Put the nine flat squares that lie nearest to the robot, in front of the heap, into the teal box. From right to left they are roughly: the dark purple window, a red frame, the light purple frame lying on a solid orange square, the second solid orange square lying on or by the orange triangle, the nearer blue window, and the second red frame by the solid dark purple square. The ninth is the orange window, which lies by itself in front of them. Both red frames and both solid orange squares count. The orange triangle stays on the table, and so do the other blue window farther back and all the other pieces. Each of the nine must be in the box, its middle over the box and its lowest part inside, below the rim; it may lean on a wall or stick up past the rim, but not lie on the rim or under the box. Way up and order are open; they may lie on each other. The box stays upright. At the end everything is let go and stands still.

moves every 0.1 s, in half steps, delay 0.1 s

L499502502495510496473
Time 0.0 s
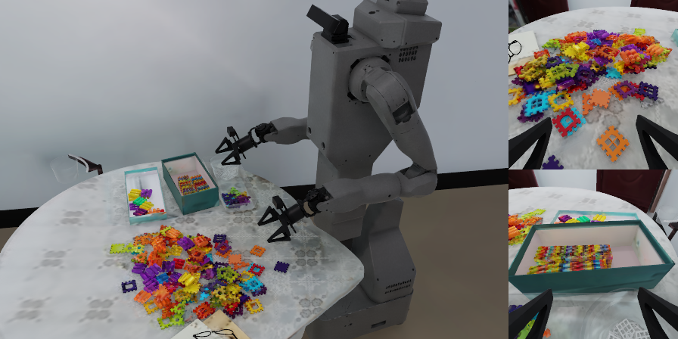C535 R462793699413537469467500594090e614781747 L508798586415541469466500594089e655780643

L498506499492518493472
L499508496486522491485
L500508494486522491500
L498508493487524489500
L498508493485524488500
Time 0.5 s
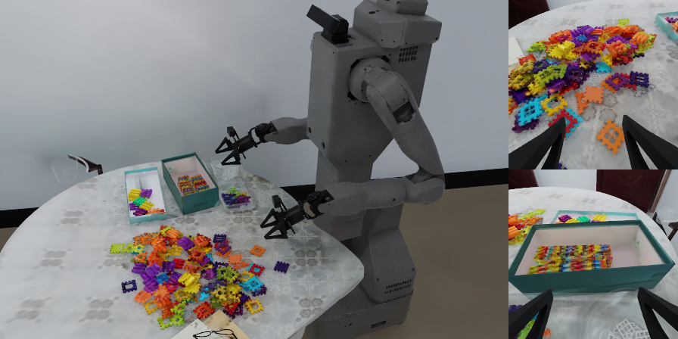C535 R462793699413537469467500594090e614781747 L508799588413545481483508598060e659779632

L496508492483526489500
L496508494484526490500
L496510492485528488500
L496508492483528487500
L495508490481530487500
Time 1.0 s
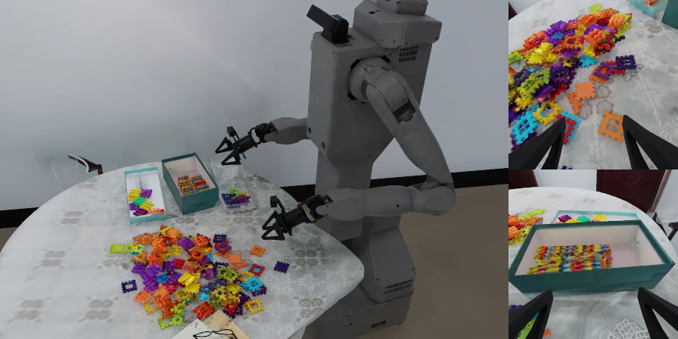C535 R462793699413537469467500594090e614781747 L507801589415553498510520598060e660776610

L495506490483530487500
L495506490483530489500
L493506489481530489500
L495506492481532487500
L491504488481532489500
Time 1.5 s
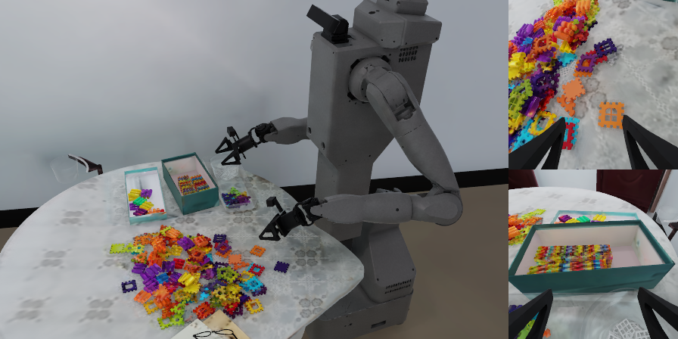C535 R462793699413537469467500594090e614781747 L508804591424563514540529587060e658769587

L489500483480532491500
L490502486483532489500
L490502488483532489500
L488500487481532489500
L488500487481532489500
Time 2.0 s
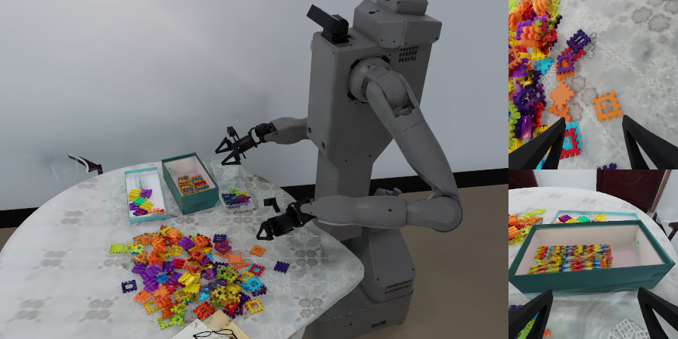C535 R462793699413537469467500594090e614781747 L508807592440576526570533564060e648759566

L485496484482532491500
L485498484482532491500
L484498486482532491500
L483496487482532491500
L481496487482532491500
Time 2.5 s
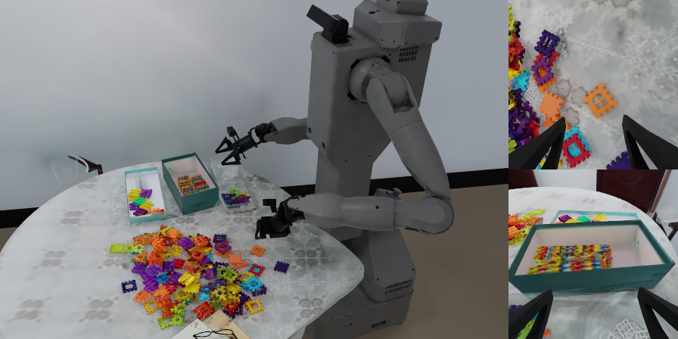C535 R462793699413537469467500594090e614781747 L508808592457585531588531537060e637753554

L481496487484530492500
L481496489484530492500
L480496491484530492500
L479496492486530493500
L479496492486528493500
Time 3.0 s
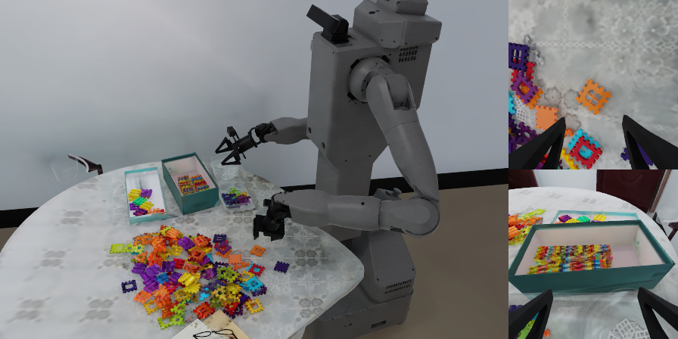C535 R462793699413537469467500594090e614781747 L508810592477593528597523505060e625751549

L480498497486528493500
L481500499488528493500
L481500499488528493500
L482500498488526493500
L483500500488526493500
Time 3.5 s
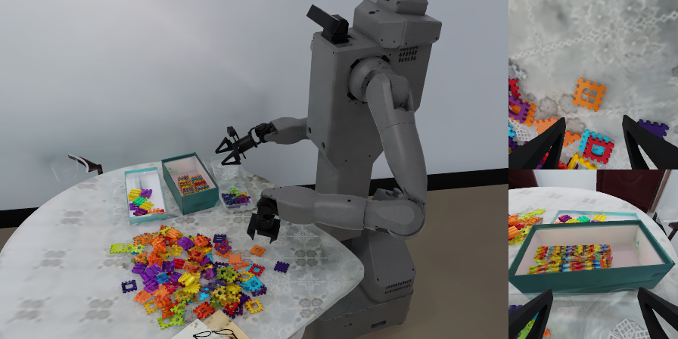C535 R462793699413537469467500594090e614781747 L507812592494598519596511475060e614752549

L485500501489526494500
L484500503490524492500
L483502500490522492500
L483502500491522495500e458488493
L484510503496512499500e469486491
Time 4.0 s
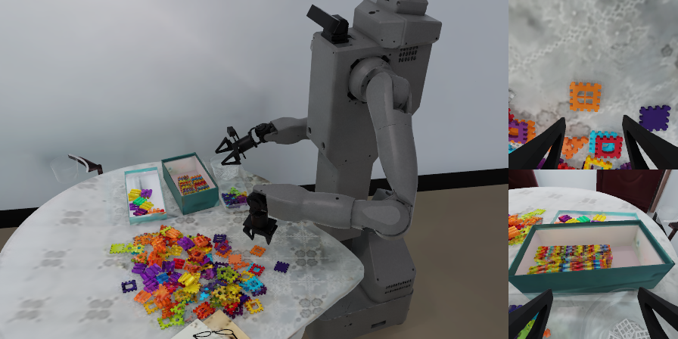C535 R462793699413537469467500594090e614781747 L506814593505599511590500456060e606753550

L482512498
L484514492
L491516501
L492510504e491492495
L494510504e490488492
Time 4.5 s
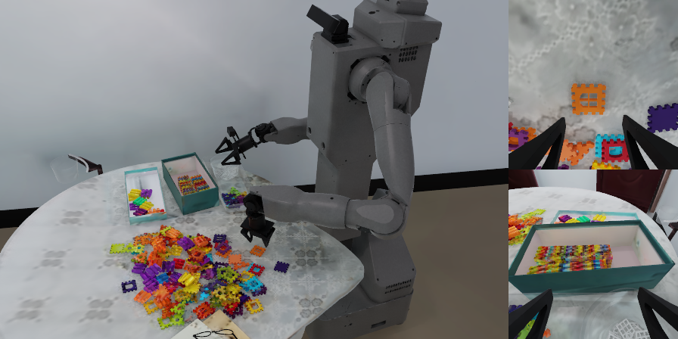C535 R462793699413537469467500594090e614781747 L505818594506599509588499452060e602752549

L493508495
L488508487
L490510492
L492506497
L494502498
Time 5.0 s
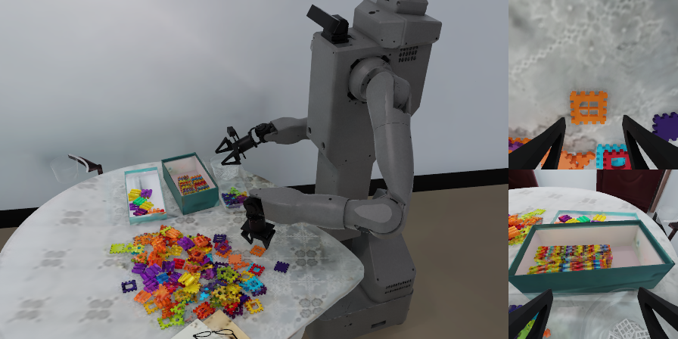C535 R462793699413537469467500594090e614781747 L505820593507599509588498453060e601751549

L492500497
L492500497
L492498497
L494500498
L496500499
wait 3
L495514507
L493528514500502500500
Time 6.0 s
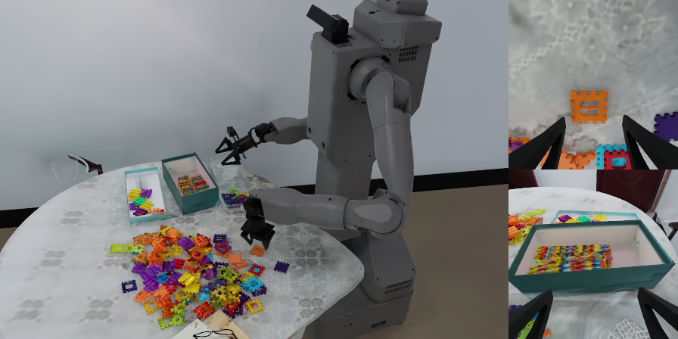C535 R462793699413537469467500594090e614781747 L504821593506599509588499453060e601752549

L493532512
L501532509
L502522501
L503514499
L502506501500500500475
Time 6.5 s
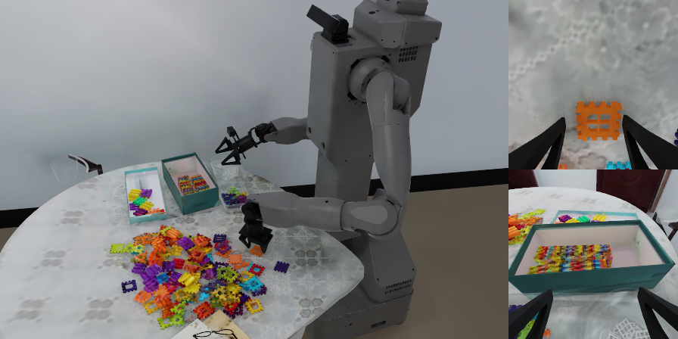C535 R462793699413537469467500594090e614781747 L503827595506599509588499452060e600754551

L502502501500500500475
L503502499500500500488
L503502499500500500490
L502502501500500500490
L502502501500500500490
L502494501e496490492
L502488501
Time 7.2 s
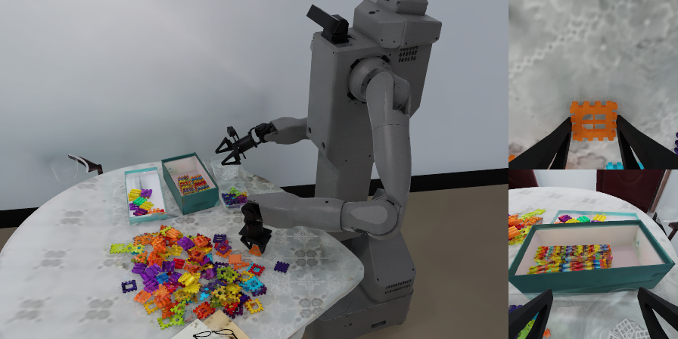C535 R462793699413537469467500594090e614781747 L503827595505599509588500452047e600754551

L500478500
L500470500
L500464500
L496460499
L495474496
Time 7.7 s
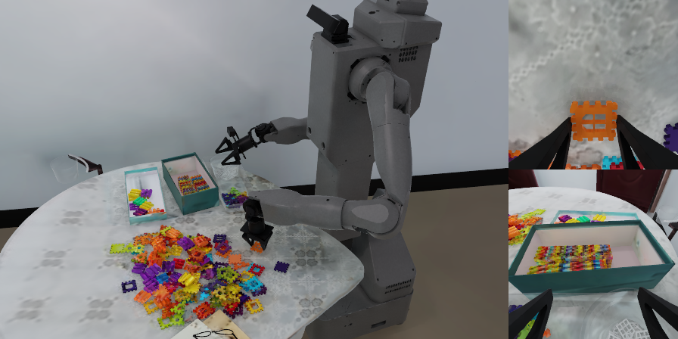C535 R462793699413537469467500594090e614781747 L504822595506599509587499451047e600752549

L494488498
L498496499
L498496499
L498496499
L497496501
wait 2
L493486506
L489476513
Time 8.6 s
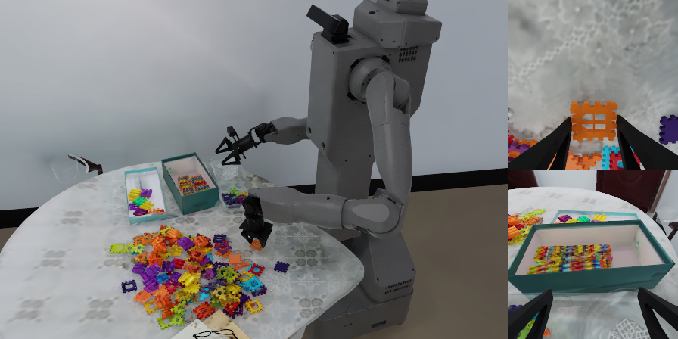C535 R462793699413537469467500594090e614781747 L504820595506599509588499452047e598752549

L475466533500496500490
L462464550501494503490
L452466561503492503490e445504516
L454470562503492503490e441500515
L452468555501490503490
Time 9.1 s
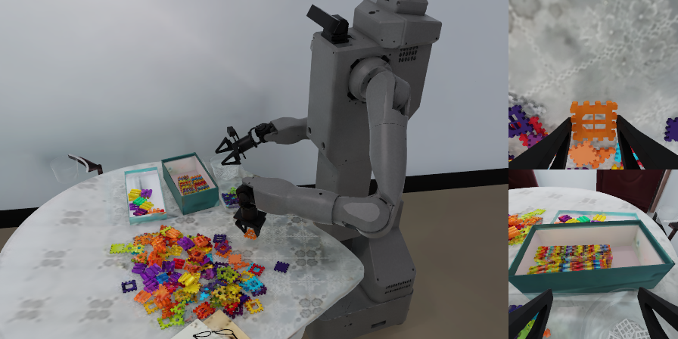C535 R462793699413537469467500594090e614781747 L497813604506599510590499457047e591753552

L451472552500488500490
L454478556502488501490
L453476557501488503490e442496519
L456476556502488501490e439488516
L451470552501488503490
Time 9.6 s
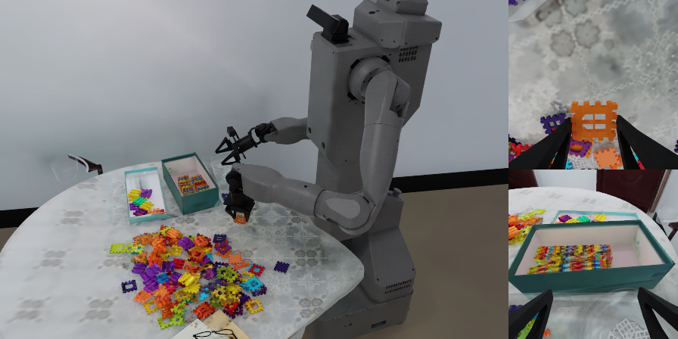C535 R462793699413537469467500594090e614781747 L488808618505599511594499467047e578754557

L447468547501486504490
L454474556500488500490
L457476559500488500490e437482522
L453476557501486503490e436474517
L450468554501486503490
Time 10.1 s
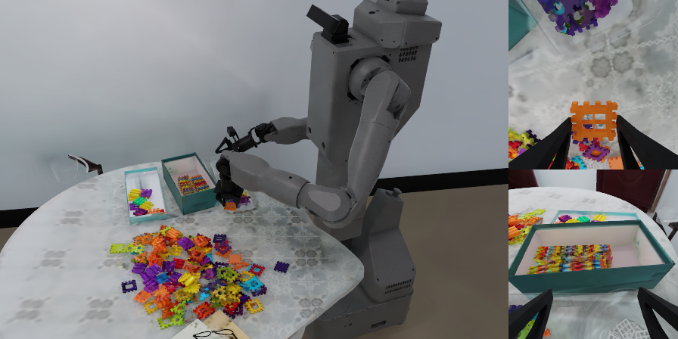C535 R462793699413537469467500594090e614781747 L478802631504599512598498479047e565753564

L446466548501486503490
L452476555502486501490
L456480561502486501490e441478532
L457484559499488502490e440474529
L450478554499488502490
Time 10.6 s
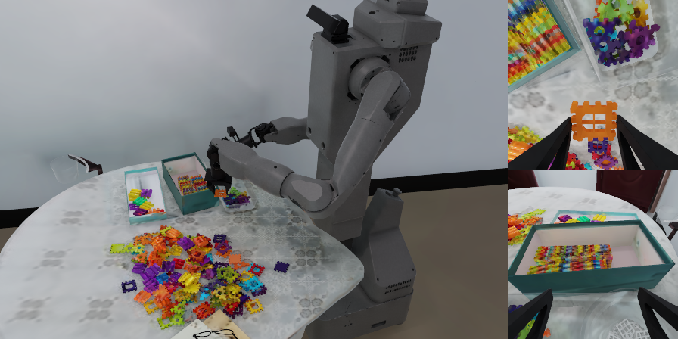C535 R462793699413537469467500594090e614781747 L467798646503599514600498493047e550750572

L445482552501486503490
L453494559501488503490
L456498563501488503490e454490551
L458500563500488500490e454488551
L455496558500490500490
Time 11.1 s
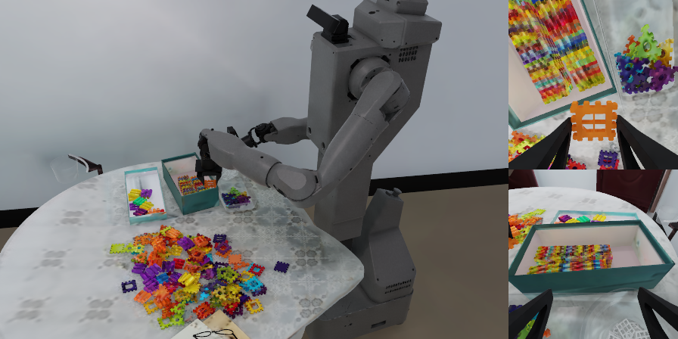C535 R462793699413537469467500594090e614781747 L456796658500599515600499505047e540748582

L450492561501490503490
L452494561502490501490
L456498561500490500490
L456498563500494500490
L456498563
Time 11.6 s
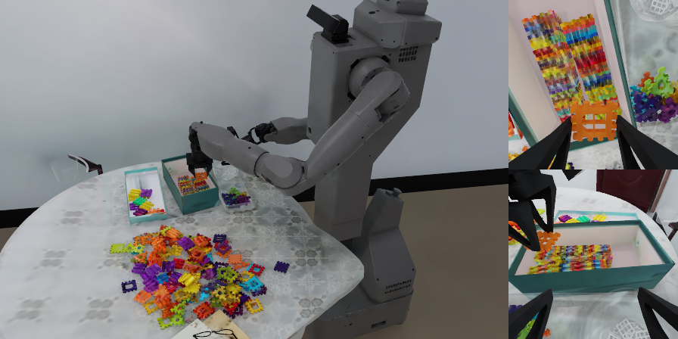C535 R462793699413537469467500594090e614781747 L445796672500599515599498514047e531746597

L458512557
L464526551
L479544533
L494552517
L502550505
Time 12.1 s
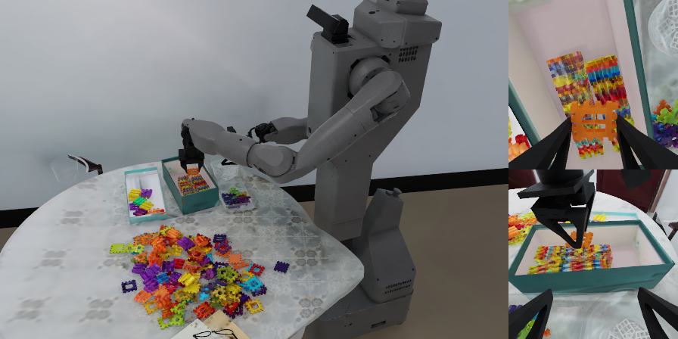C535 R462793699413537469467500594090e614781747 L437802684499599516599499514047e526746612

L501532498
L500522500
L497520501
L499522504
L503522503
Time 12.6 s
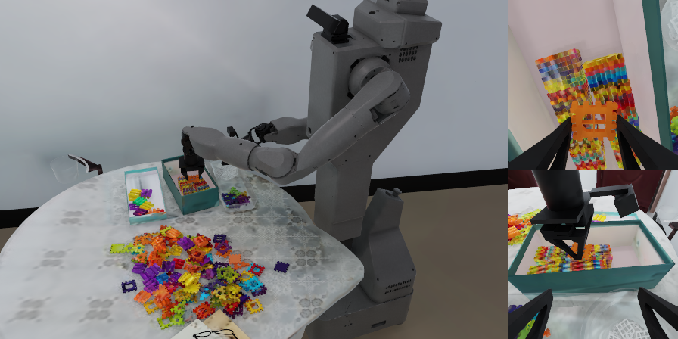C535 R462793699413537469467500594090e614781747 L436808682499599515599499515047e527748614

L503520503
L501518503
L499516502
L499516502
L501510503499498502516e507512509
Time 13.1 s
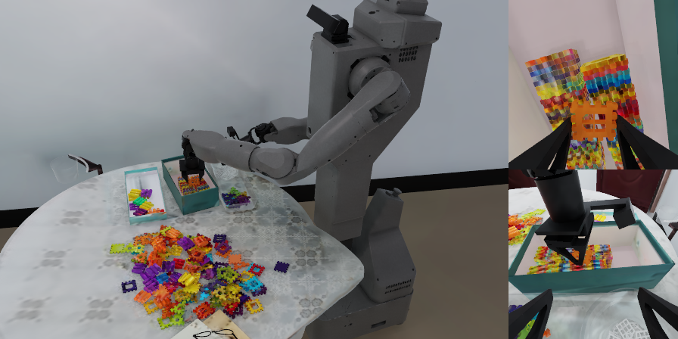C535 R462793699413537469467500594090e614781747 L437812682499599515599499515047e528750616

L502506501499498502516e506510507
L504506501500500500512
hold
hold
hold
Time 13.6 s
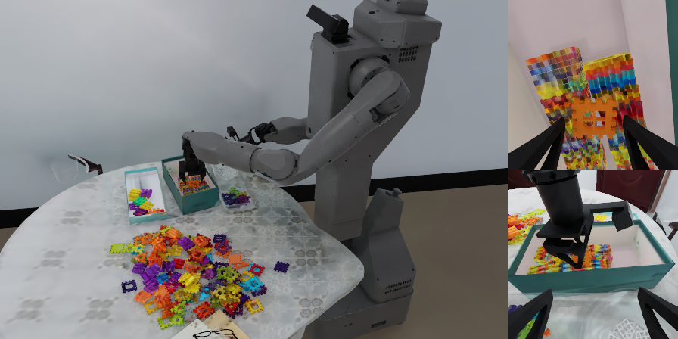C535 R462793699413537469467500594090e614781747 L436813682498599515599500516061e529751616

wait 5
L499488502
L499476502502500501500
L500452500506500500500
L499432497508500501500
L497428480508498503500
L499430468505498504500
